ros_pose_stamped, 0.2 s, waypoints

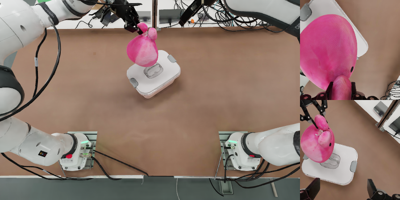R 495 -119 515, 25 26 -93, 74 -67 1, 84. L 549 87 414, -7 -58 -81, 100 -9 -2, 30. Camera -6 35 932, 32 1 -95, 0 -100 -1
right_pose: {position: {x: 0.4950, y: -0.1187, z: 0.5153}, orientation: {x: -0.897, y: -0.401, z: -0.173, w: 0.069}}
right_gripper: {position: 0.0835}
left_pose: {position: {x: 0.5491, y: 0.0874, z: 0.4141}, orientation: {x: 0.701, y: 0.642, z: -0.234, w: 0.201}}
left_gripper: {position: 0.0302}

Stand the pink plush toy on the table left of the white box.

right_pose: {position: {x: 0.4913, y: -0.1204, z: 0.5172}, orientation: {x: -0.896, y: -0.402, z: -0.173, w: 0.076}}
right_gripper: {position: 0.0840}
left_pose: {position: {x: 0.5419, y: 0.1258, z: 0.4127}, orientation: {x: 0.727, y: 0.605, z: -0.253, w: 0.203}}
left_gripper: {position: 0.0000}
